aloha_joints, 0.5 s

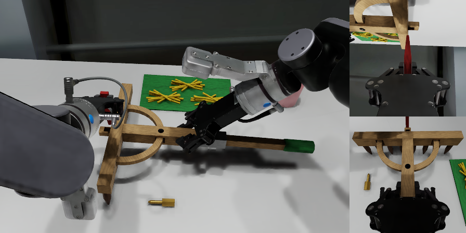R joints 68 20 -79 -46 35 10 58, 552 -21 67, 6 70 -71, 100 -9 -1, 24. L joints -111 23 147 -107 46 31 -40, 554 117 148, 84 -12 -53, 10 99 -6, 13. Camera 89 35 577, 71 -6 -71, -3 -100 5
[-1.940, 0.404, 2.564, -1.875, 0.806, 0.543, -0.692, 0.20, 1.179, 0.354, -1.385, -0.806, 0.609, 0.171, 1.006, 0.36]

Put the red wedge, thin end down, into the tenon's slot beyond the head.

[-1.920, 0.422, 2.551, -1.872, 0.835, 0.534, -0.704, 0.00, 1.179, 0.354, -1.385, -0.806, 0.609, 0.171, 1.006, 0.00]
